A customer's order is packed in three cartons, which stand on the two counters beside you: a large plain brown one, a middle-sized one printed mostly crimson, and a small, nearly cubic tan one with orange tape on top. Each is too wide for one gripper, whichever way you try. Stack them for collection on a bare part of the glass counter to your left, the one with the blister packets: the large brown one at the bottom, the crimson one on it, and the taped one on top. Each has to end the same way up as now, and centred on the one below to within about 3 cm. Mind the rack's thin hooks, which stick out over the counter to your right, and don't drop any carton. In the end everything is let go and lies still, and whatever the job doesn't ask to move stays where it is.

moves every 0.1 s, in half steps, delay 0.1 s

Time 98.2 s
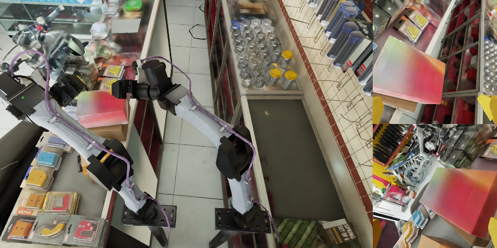C556 R446652386415536538552565555092 L408641374513554583575440527092

R489436489516492516500 L506454497514502517500
R489438489516492516500 L506454497514502517500
R489438489516492516500 L506454497514502517500
R489438489516492516500 L506454497514502517500
R489438489516492516500 L508454497514502517500
R489438489516492516500 L508458497512502515500
R491442491516494514500 L506466497509502511500
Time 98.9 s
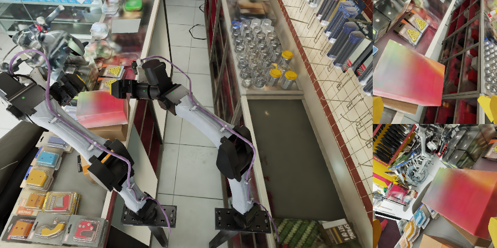C556 R446650386414535537551565556092 L409639374511552585577442526092

R493452493514496513500 L502478500507502507500
R494466497509498509500 L500480502507502507500
R494480499507498505500 L500480502507502505500
R494490501 L500482502507502505500
R494492501 L500482502507500505500
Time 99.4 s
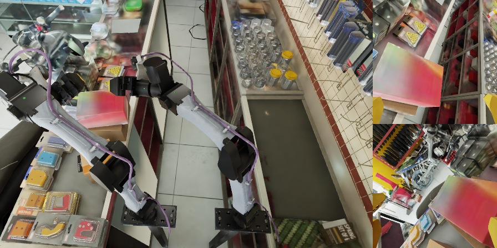C556 R446645385412529537547565560092 L409638374511551585578442524093

R494492501 L500482502507500505500
R494492501 L500482500505500506500
R496492500 L502484500504500504500
R496494502 L502484500504500504500
R496496502 L502484500
